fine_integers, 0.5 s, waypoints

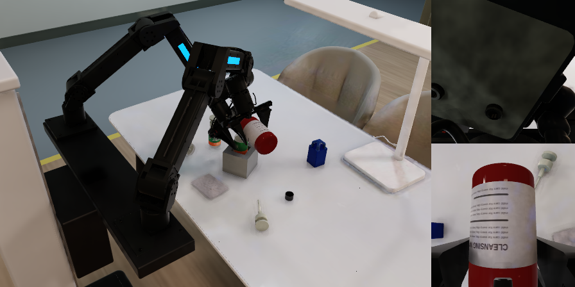R 429 -80 172, 11 -48 -87, -97 16 -20, 63. L 434 -8 109, 9 -78 -62, -99 -11 0, 58. Camera -269 -857 871, 47 67 -57, 82 -58 0
42876,-8013,17221,17855,-22093,6636,6295,43392,-775,10858,17923,-15957,8660,5793

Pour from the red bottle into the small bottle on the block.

42787,-8653,17947,17819,-21794,6917,4994,43399,-786,10844,17926,-15954,8666,5842
